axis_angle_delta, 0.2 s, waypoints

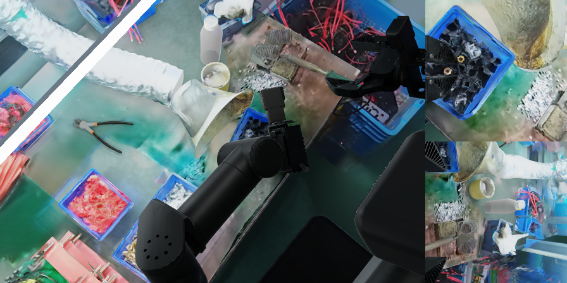R 342 -334 237, 80 13 -58, 16 -99 0, 108. L 350 -141 58, 31 -21 -93, -57 -82 0, 19. Camera 176 227 1117, 24 -25 -94, -72 -69 0

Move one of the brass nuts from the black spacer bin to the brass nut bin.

right position: 0.0 0.0 0.0
left position: 0.1 -0.2 -0.6; rotation: 0.17 0.06 -0.98 0.5; gripper: 2.0
